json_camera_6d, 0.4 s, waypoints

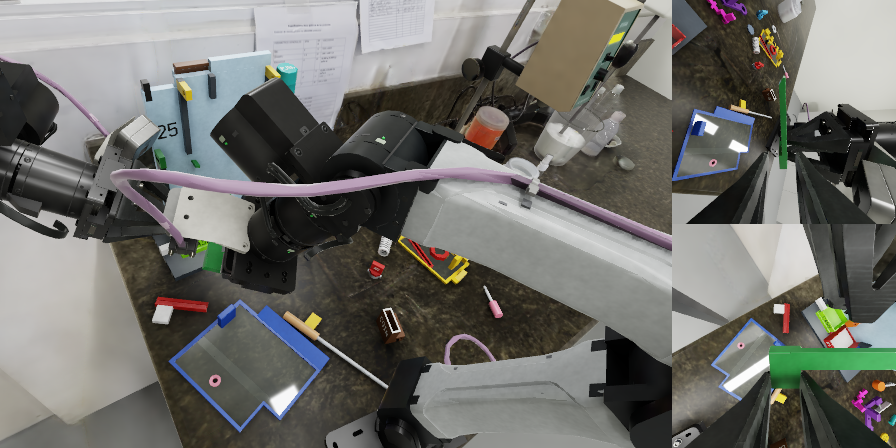R -119 44 439, -62 36 70, 2 -88 47, 23. L -178 -5 427, 79 30 54, 61 -34 -71, 22. Camera 597, 20 -64 -74
{"right": {"position": [-0.119, 0.044, 0.439], "rotation": [-0.785, -0.300, -0.541, 0.017, -0.885, 0.466], "gripper": 0.023}, "left": {"position": [-0.178, -0.005, 0.427], "rotation": [0.028, -0.892, 0.451, 0.611, -0.342, -0.714], "gripper": 0.022}}

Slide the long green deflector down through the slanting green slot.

{"right": {"position": [-0.119, 0.044, 0.439], "rotation": [-0.784, -0.301, -0.543, 0.018, -0.885, 0.465], "gripper": 0.000}, "left": {"position": [-0.169, -0.006, 0.434], "rotation": [0.012, -0.896, 0.445, 0.609, -0.346, -0.713], "gripper": 0.021}}
